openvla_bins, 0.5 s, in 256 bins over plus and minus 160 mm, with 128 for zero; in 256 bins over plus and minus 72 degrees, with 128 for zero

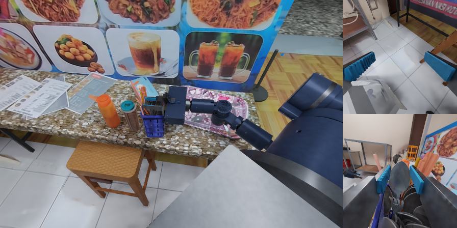R -101 -46 661, -99 -7 9, 11 -82 57, 35. L -648 536 651, -50 1 86, 75 -49 44, 91. Base. Head -42 50. Camera 682, -1 -65 -76

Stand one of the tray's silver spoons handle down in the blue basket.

127 132 132 128 128 128 0 128 128 128 128 128 128 254 128 128 128 128 128
